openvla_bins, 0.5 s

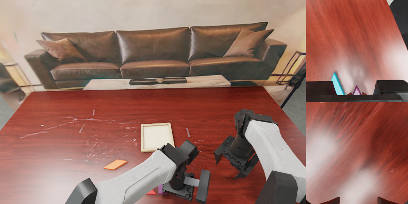R 274 257 623, 8 71 70, 64 50 -58, 71. L 69 328 619, 29 75 59, -38 66 -65, 18. Camera 702, -1 -73 -68

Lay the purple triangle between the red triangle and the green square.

128 128 128 128 128 128 245 126 135 136 125 126 130 14
